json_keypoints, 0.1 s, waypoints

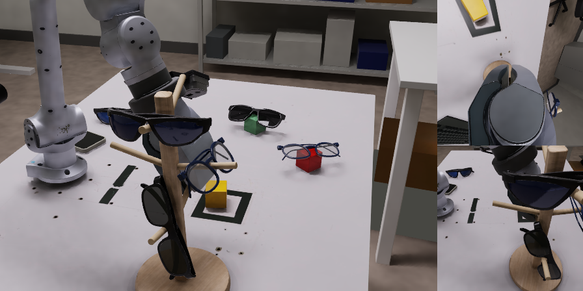R 355 -170 153, 46 -8 -89, 87 -17 46, 10. Camera 547 -857 594, -20 86 -48, 97 23 0
{"arm": {"points": [300.4, -160.4, 259.1, 341.9, -167.4, 145.6, 368.3, -172.6, 159.6]}}

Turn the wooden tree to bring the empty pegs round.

{"arm": {"points": [297.9, -163.0, 260.7, 344.9, -169.6, 150.0, 362.3, -172.6, 159.4]}}
